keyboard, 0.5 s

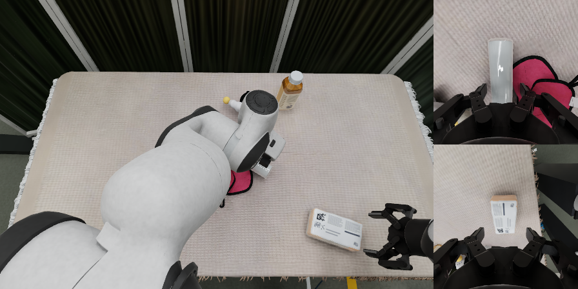R 393 674 54, -35 93 14, -36 1 -93, 85. L 100 778 295, 0 100 0, -55 0 -84, 68. Camera 812, 1 92 40, 100 -1 0

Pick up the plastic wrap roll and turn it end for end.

R> a1 L> r1 x61
